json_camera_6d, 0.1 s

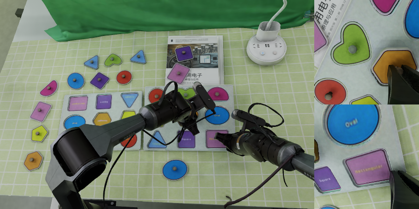R 236 127 812, -4 16 99, 93 36 -3, 5. L 99 35 837, 24 14 96, 48 84 -24, 12. Camera 837, -12 -41 -90
{"right": {"position": [0.236, 0.127, 0.812], "rotation": [0.359, -0.919, 0.165, 0.933, 0.360, -0.026], "gripper": 0.005}, "left": {"position": [0.099, 0.035, 0.837], "rotation": [0.842, -0.520, -0.140, 0.481, 0.843, -0.242], "gripper": 0.012}}

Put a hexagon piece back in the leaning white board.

{"right": {"position": [0.240, 0.135, 0.817], "rotation": [0.369, -0.911, 0.185, 0.929, 0.366, -0.052], "gripper": 0.004}, "left": {"position": [0.097, 0.043, 0.848], "rotation": [0.854, -0.506, -0.122, 0.469, 0.849, -0.244], "gripper": 0.008}}
